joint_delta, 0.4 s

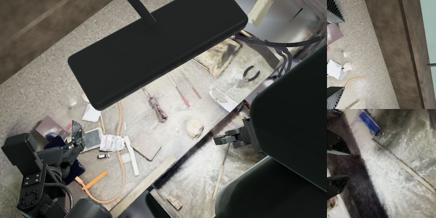R joints -45 -50 124 -133 79 32 63, 137 -71 9, 23 19 -96, 15 96 23, 40. L joints 21 12 27 -153 -7 71 -48, 377 329 247, 79 -22 -57, -27 -96 -1, 108. Camera 114 169 906, 23 -14 -96, -53 -85 0

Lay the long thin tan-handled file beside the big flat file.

R601580504601550597534501
